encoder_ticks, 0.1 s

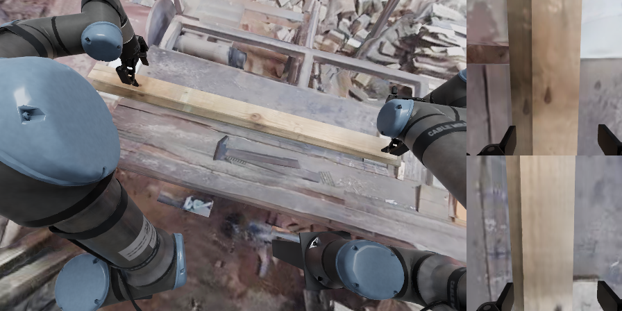R joints -101 -85 -130 -55 90 -83, 353 -509 92, 0 0 -100, 95 -31 0, 88. L joints -80 -112 -98 -60 90 -62, 610 282 92, 0 0 -100, 95 -30 0, 87. Camera 84 9 750, 32 -4 -94, -4 -100 3
899,1079,572,1422,3072,1101,88,1141,778,927,1367,3074,1339,87

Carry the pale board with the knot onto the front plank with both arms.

901,1069,562,1437,3069,1104,88,1141,765,925,1375,3073,1344,87
